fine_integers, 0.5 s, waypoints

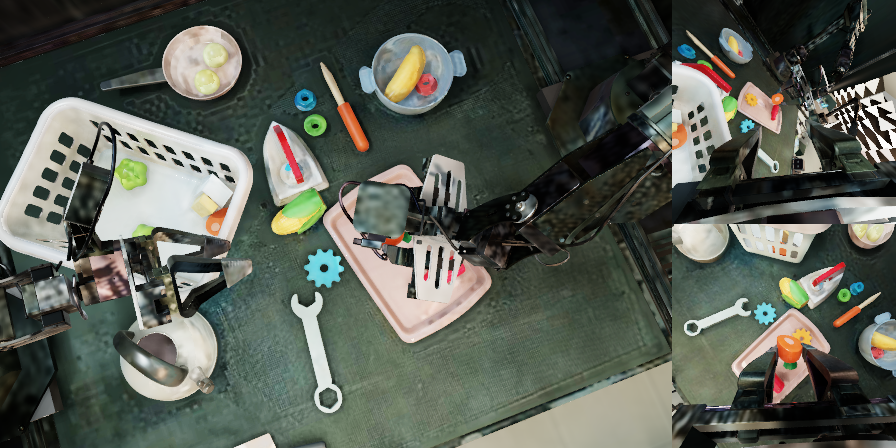R -35 -92 115, 29 42 -86, 87 -48 6, 32. L -11 88 195, -3 -95 -30, -55 -24 80, 63. Camera -107 6 701, 17 -6 -98, -35 -94 0
-3529,-9195,11505,-24283,-14653,-7140,3175,-1096,8816,19480,18089,-5584,3711,6300

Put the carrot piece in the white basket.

-2597,-4377,17969,-20919,-17706,-5936,1798,-1733,5556,21177,17870,-2239,1635,6300
